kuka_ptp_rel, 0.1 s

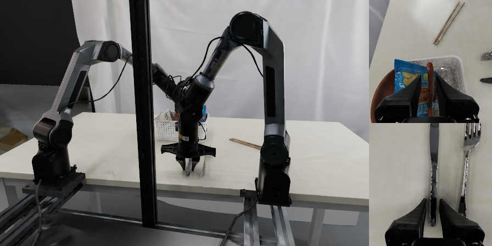R joints 77 100 -35 -43 28 111, 136 -65 19, 36 4 -93, 5 -100 -2, 21. L joints -26 124 -92 -51 42 105, 427 -47 118, 20 -67 -72, -96 4 -29, 23. Camera -616 -167 413, 94 14 -31, 15 -99 0

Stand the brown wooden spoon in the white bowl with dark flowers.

R: PTP_REL {A1 -0.05, A2 0.00, A3 -0.13, A4 0.37, A5 0.15, A6 -0.26}
R: GRIP(20.7)
L: PTP_REL {A1 0.02, A2 0.02, A3 -0.02, A4 0.00, A5 0.05, A6 0.00}
